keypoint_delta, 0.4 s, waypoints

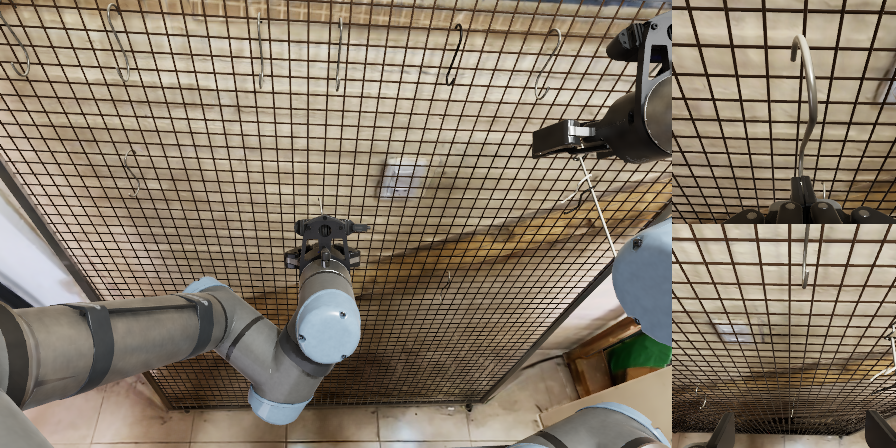R 329 400 398, -5 85 53, 100 2 6, 87. L 17 685 416, -2 64 77, 100 -2 4, 4. Camera 1943, 5 83 56, 100 -6 0

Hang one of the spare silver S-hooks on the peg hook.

L621489542583487483595490498
